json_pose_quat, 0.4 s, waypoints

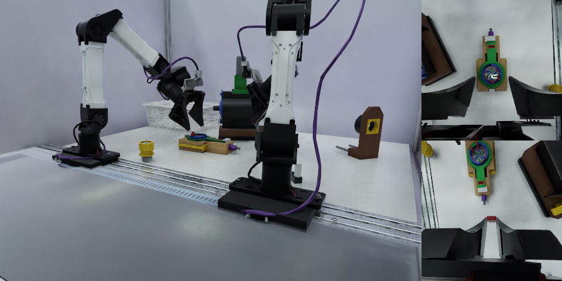R 327 -118 123, -3 70 -72, 100 -3 -7, 22. L 283 94 91, 2 -82 -57, -100 -2 0, 85. Camera -598 -497 284, 83 50 -23, 51 -86 0
{"right": {"position": [0.327, -0.118, 0.123], "rotation": [0.286, -0.674, -0.637, -0.244], "gripper": 0.022}, "left": {"position": [0.283, 0.094, 0.091], "rotation": [0.324, 0.632, -0.621, 0.332], "gripper": 0.085}}

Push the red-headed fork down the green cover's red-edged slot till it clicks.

{"right": {"position": [0.306, -0.063, 0.142], "rotation": [0.364, -0.614, -0.612, -0.341], "gripper": 0.000}, "left": {"rotation": [0.324, 0.631, -0.622, 0.332]}}
